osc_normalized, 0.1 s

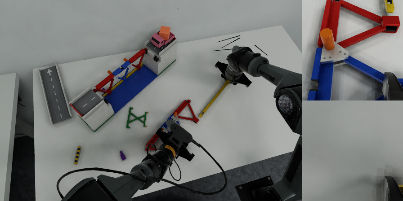R 437 -372 21, 18 -27 -95, -82 -57 1, 17. L 263 -110 21, 44 -65 -62, -82 -57 0, 20. Camera 98 54 740, 41 -11 -90, -26 -97 0

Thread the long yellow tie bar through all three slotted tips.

[-0.004, 0.008, 0.002, 0.000, 0.000, 0.000, 0.94, 0.000, 0.000, 0.000, 0.000, 0.000, 0.000, 0.84]
